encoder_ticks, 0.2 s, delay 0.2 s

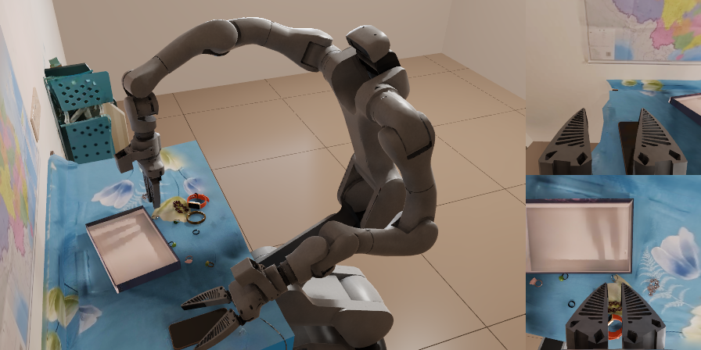R joints 42 -15 -150 -55 152 -65 -7, 426 -212 68, 0 0 -100, 21 -98 0, 31. L joints 91 5 -17 -136 -7 48 -12, 424 336 95, 93 0 -38, 0 -100 0, 119. Base. Camera 525 1131 1060, -27 -78 -56, -94 33 0
2528,1882,336,1421,3777,1308,1964,31,3086,2107,1852,505,1968,2592,1913,119,0,0,2048

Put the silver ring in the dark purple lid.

2527,1882,336,1419,3778,1308,1964,31,3086,2107,1852,505,1968,2592,1913,119,0,0,2048
